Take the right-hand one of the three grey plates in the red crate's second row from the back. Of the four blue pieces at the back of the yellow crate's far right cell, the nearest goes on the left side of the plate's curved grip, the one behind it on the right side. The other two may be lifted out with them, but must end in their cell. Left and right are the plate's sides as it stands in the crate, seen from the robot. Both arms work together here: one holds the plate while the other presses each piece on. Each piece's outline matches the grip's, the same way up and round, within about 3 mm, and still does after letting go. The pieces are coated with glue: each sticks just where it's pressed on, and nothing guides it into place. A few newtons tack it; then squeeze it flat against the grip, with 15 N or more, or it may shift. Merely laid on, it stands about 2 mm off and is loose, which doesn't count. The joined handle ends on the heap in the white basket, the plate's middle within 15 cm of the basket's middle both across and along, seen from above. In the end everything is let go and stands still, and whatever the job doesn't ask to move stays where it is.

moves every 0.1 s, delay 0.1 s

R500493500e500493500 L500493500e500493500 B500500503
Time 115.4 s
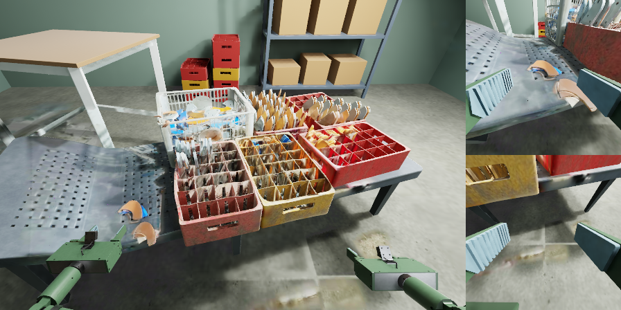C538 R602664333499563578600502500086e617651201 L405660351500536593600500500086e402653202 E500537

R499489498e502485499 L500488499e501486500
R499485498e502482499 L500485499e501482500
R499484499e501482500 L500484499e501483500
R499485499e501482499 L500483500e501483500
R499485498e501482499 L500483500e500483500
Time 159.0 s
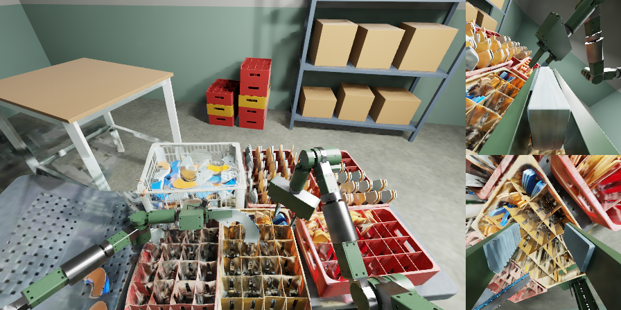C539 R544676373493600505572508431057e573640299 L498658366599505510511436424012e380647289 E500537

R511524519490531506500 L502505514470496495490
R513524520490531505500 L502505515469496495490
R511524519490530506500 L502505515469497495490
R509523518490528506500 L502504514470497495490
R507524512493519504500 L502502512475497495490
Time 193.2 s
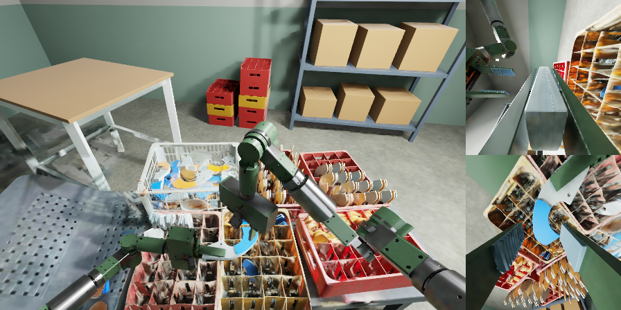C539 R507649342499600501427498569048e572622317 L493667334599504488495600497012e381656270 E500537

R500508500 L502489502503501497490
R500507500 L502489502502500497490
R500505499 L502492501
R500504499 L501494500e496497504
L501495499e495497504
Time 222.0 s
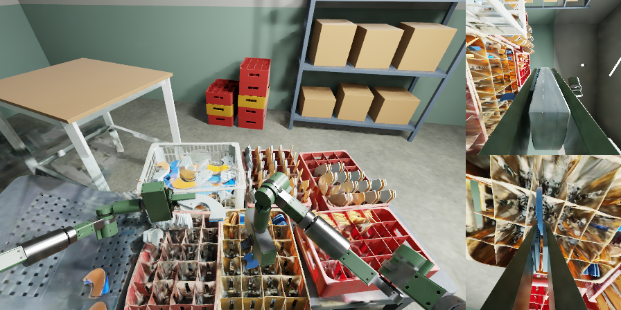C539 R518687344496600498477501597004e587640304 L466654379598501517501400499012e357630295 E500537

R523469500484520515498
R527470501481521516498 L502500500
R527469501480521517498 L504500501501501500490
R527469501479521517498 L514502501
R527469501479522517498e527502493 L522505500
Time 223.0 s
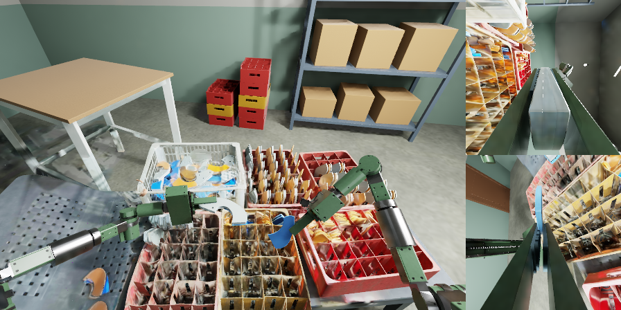C539 R542654345429562467526567570004e607644296 L484658379599502517502400498012e368634299 E500537

R491485514479521518498e500512481 L534505499
R490488515479521517498 L523501500
R488488516480521517498 L513496501
R488487515480521517498 L507491502500500498490
R488487515480521517498 L504487501500501497490e507504498
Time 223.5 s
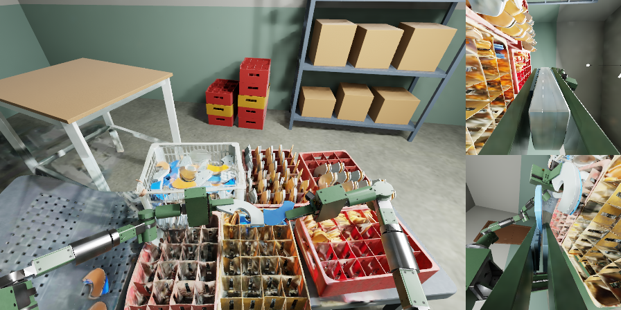C539 R538645354403519489517596523004e602652284 L499660379598503517503400499012e378637301 E500537

R487495511485516514498 L502490501e506503498
R485502508489511510498 L502494501501500499490
R482510504493506505498 L501497501
R480517499
R486513499
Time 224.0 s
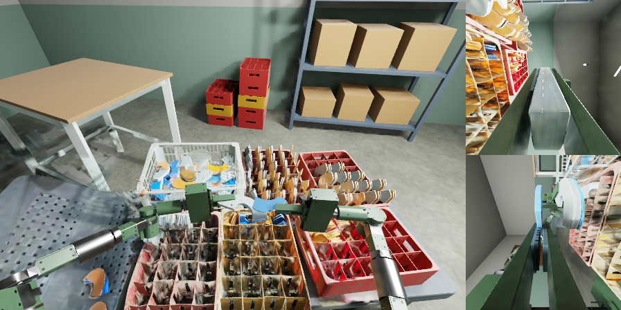C539 R530644359400500509500600500004e591658272 L500656380599500517501400498012e380638301 E500537

R492508500
R496504500
hold
hold
hold
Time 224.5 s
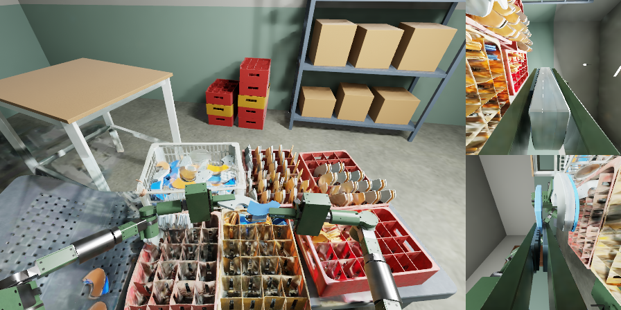C539 R526648359400500509500600499004e589658271 L500656380599500517501400498012e380638301 E500537

R503508501501501500498
R506517502502502501498
R504514501500501501514
R501508500499500500506
R500503500500500500506
R499501499500500500507
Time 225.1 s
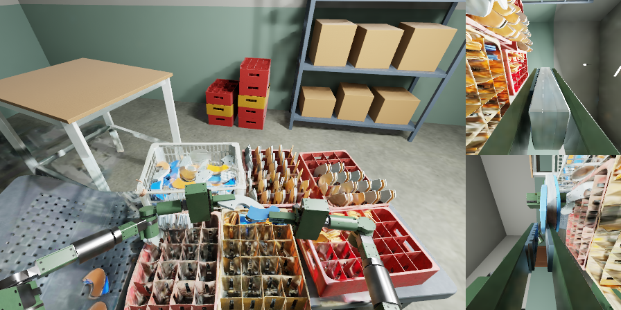C539 R527653359401499510499600500011e589659270 L500656380599500517501400498012e380638301 E500537

R501500499500500500506
R504499499
R514498498
R523498497
R522497499496503494500
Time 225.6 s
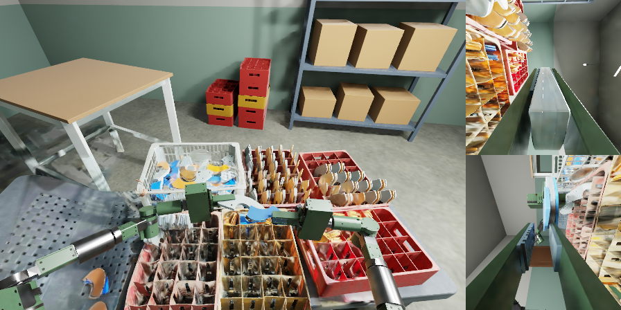C539 R529653358401499510499600501019e590659269 L500656380599500517501400498012e380638301 E500537

R517496501491505488500
R505489503487509481510
R496483505483512476510
R494483504482512475509
R493483503482512474506
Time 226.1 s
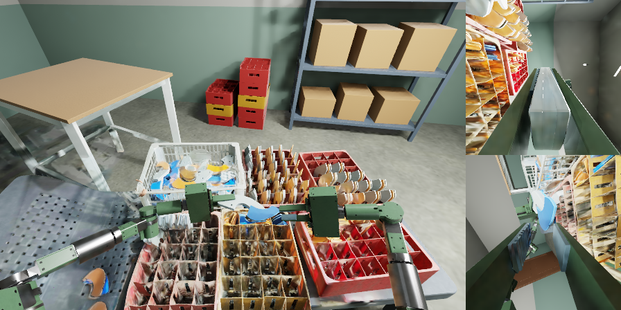C539 R535648359408534521527592473032e597658270 L500656380599500517500400498012e380638301 E500537

R493485504482513474507
R491486505483514474506
R492491506484516474500
R492495506485517475500
R493497505485517475506
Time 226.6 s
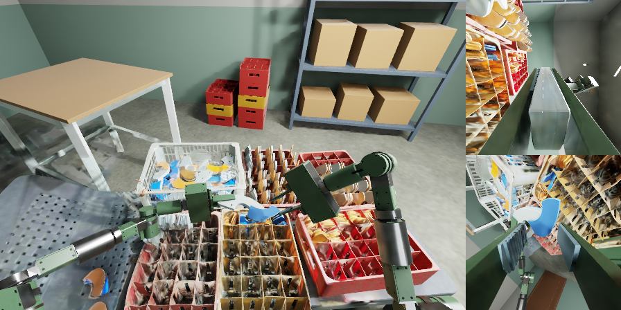C539 R532643361440576523550559436041e596648291 L500656380599500517500400498012e380638301 E500537

R493497504485517475506
R492497504485517475500
R492497504485517475500
R494503503489512481500
R494509502494508488500
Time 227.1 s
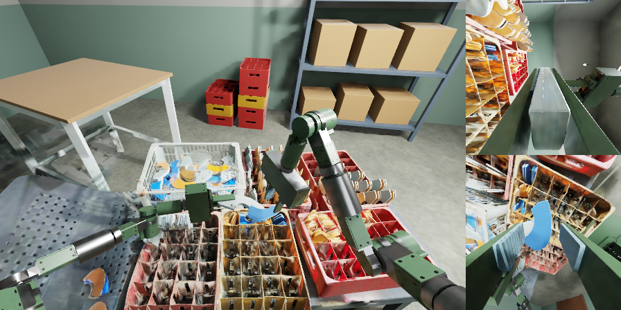C539 R528644363491599506539509408046e577628313 L500656380599500517500400498012e380638301 E500537

R498512501497504494500
R501513501e506503499
R502507501e507502500
R502502500
hold
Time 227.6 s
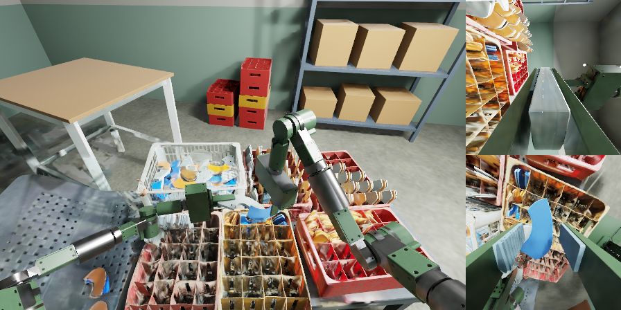C539 R527649363500600501535501406046e574626315 L500656380599500517500400498012e380638301 E500537

hold
R499506500501500502500
R499513499501499503500
R501513499
R501510500
R501507500
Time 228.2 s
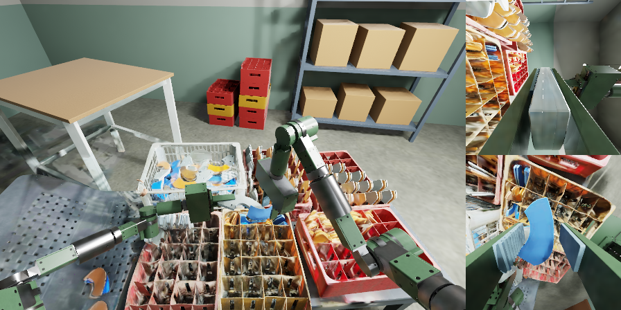C539 R527653363497600502536503407046e575628313 L500656380599500517500400498012e380638301 E500537

R501506500
R500503500
hold
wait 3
R500500500501499500500
R500501500501499500473
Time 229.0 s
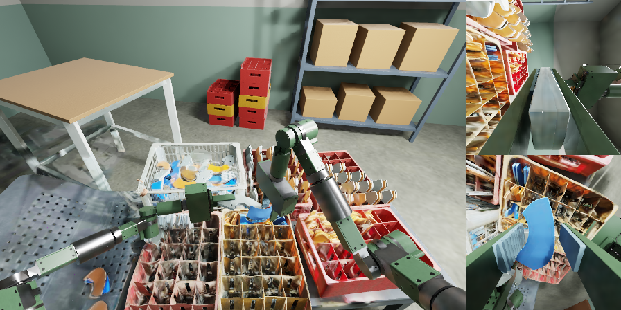C539 R527655363497600503536504407046e576630312 L500656380599500517500400498012e380638301 E500537

R500501500500500500473
R500500500500500500484
R500500500501500500484
R500500500501500500484
hold
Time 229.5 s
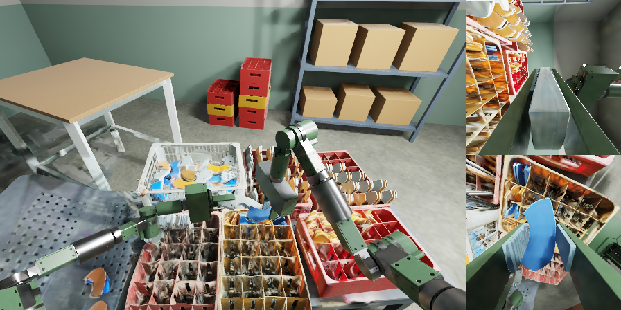C539 R527655363497600503536504407035e576630312 L500656380599500517501400497012e380638301 E500537

hold
R500498500
R499497500
R498493500500499501490
R497488499499498501490
R497491502500488500490
R497495506501479499490
R495498507501472498490
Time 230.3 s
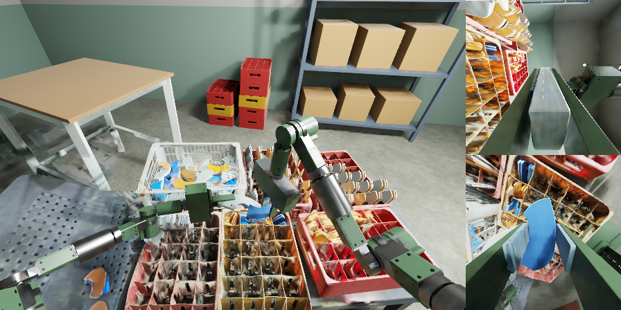C539 R526652363496600502544504410035e576628313 L500656380599500517500400498012e380638301 E500537

R493499507501467499490
R492498506501467499490
R492498506501467499490
R492499507500467499490
R492499507500467499490
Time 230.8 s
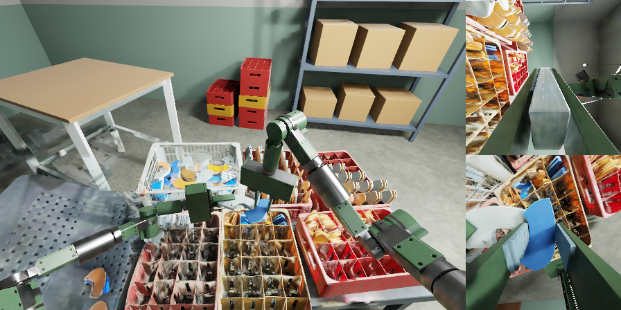C539 R522652367497600502591503459035e578621319 L500656380599500517500400498012e380638301 E500537

R491498506501466499490
R489498505501466499490
R490498505501467499490e491493503
R491498506501467499490e490495501
R490499506501467499490
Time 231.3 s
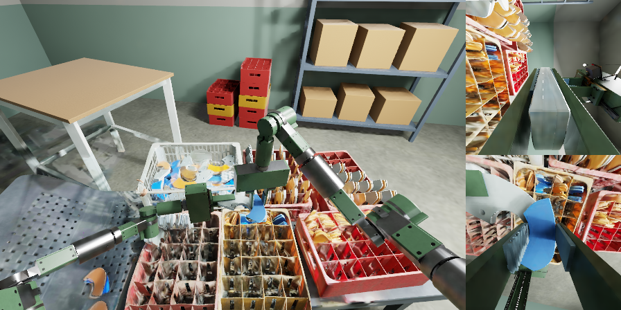C539 R518651370499600502597501524035e577615323 L500656380599500517500400498012e380638301 E500537

R491499506501467499490
R493500505501471499490
R494501505500476500490e491498499
R496502503500487500490e490504496
R498503501501497500490
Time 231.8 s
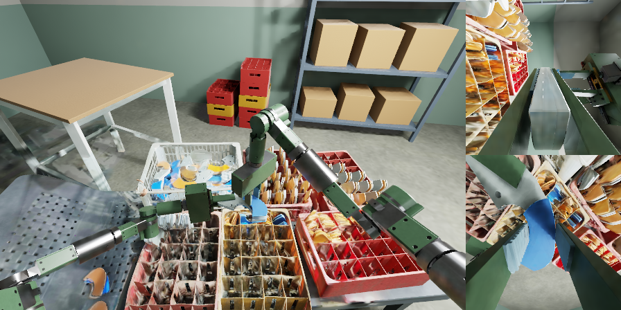C539 R515651373499600503572499570035e575611325 L500656380599500517500400498012e380638301 E500537

R500503500
hold
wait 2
R501502500
R502504499
R501503499
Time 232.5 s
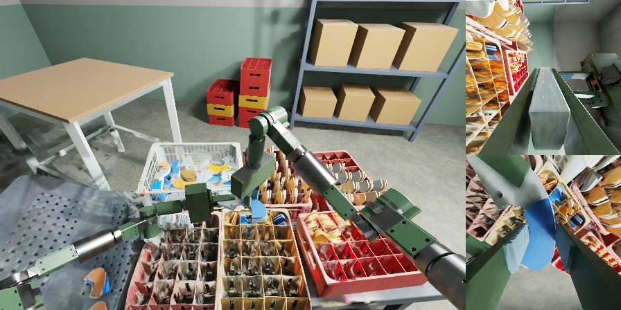C539 R514652373499600503570499572035e574612323 L500656380599500517500400498012e380638301 E500537

R501502500e493506495
R501502501e492507494
hold
hold
hold
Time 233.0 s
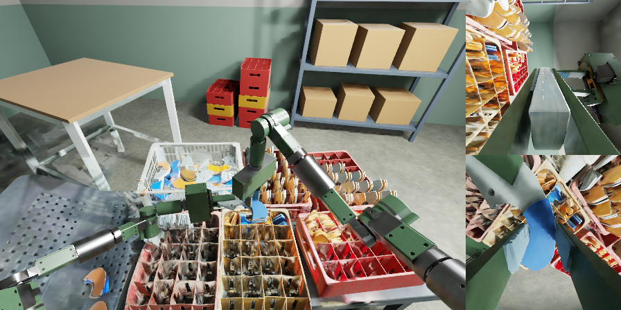C539 R515654374499600503570498572035e572615322 L500656380599500517500400498012e380638301 E500537

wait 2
R499500499
R499499499
R499499499
hold
Re494504496
Re494504496
hold
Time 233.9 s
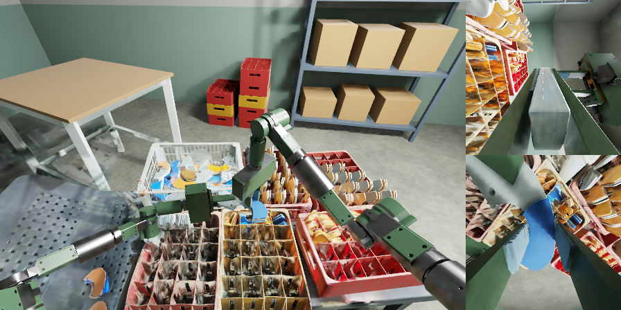C539 R515654373499600503570498572035e571615321 L500656380599500517500400498012e380638301 E500537

hold
hold
hold
hold
hold
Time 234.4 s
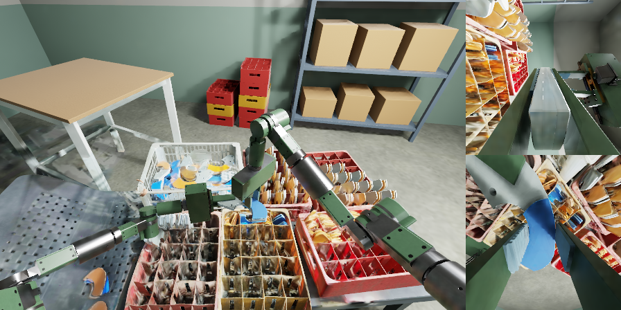C539 R514654373499600503570498571035e571616321 L500656380599500517500400498012e380638301 E500537

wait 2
R499500499
R501500500501500499490
R503500501
Re496504496
Re495504496
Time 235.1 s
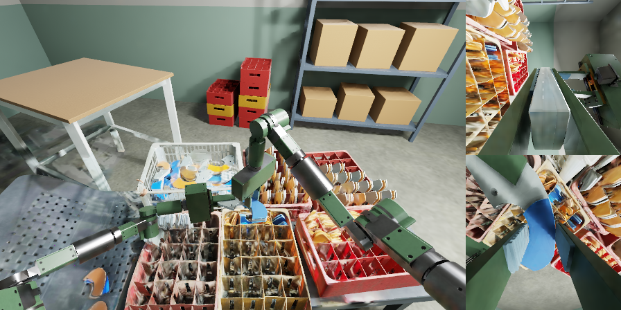C539 R514654373499600504570498572035e571616321 L500656380599500517500400498012e380638301 E500537

hold
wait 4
R499499500
R498499500
R499500500501501501490
R500499501
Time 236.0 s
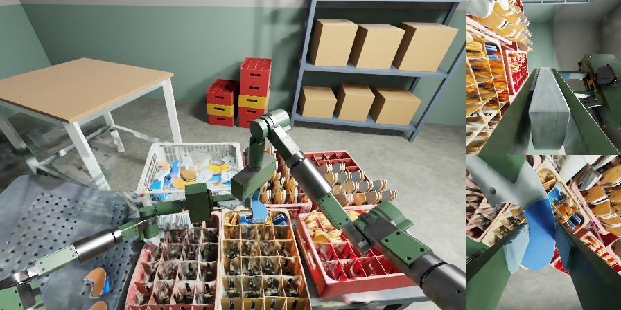C539 R514654373499600504570497572035e569617320 L500656380599500517500400498012e380638301 E500537

R501500501
R501500501e494503496
Re494504496
hold
hold
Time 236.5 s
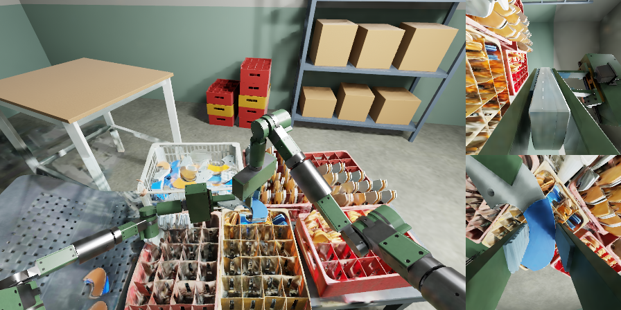C539 R515654374499600505570497571035e568618319 L500656380599500517500400498012e380638301 E500537

hold
hold
hold
R499500499
hold
R499500499
hold
hold
R500500499
Re494503496
Re494502496
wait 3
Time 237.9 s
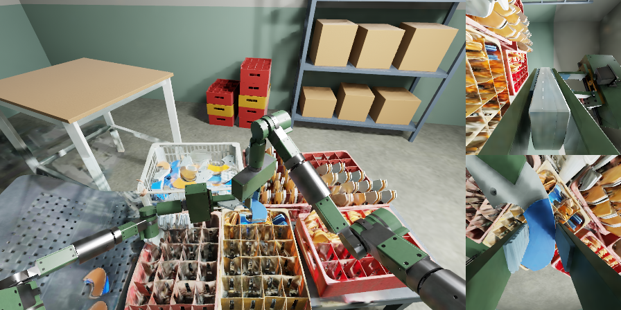C539 R514654373499600505570497571035e567619318 L500656380599500517500400498012e380638301 E500537

hold
hold
hold
hold
hold
